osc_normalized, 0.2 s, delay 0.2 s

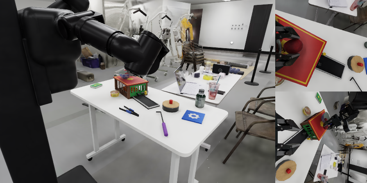R 410 -146 260, 71 49 -51, 57 -82 1, 38. L 618 113 183, 20 -30 -93, -97 -20 -15, 44. Camera -326 -869 542, 66 66 -36, 70 -71 0

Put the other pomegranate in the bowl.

[0.000, 0.000, 0.000, 0.000, 0.000, 0.000, 0.27, -0.023, -0.022, 0.043, -0.126, -0.069, 0.175, 1.00]
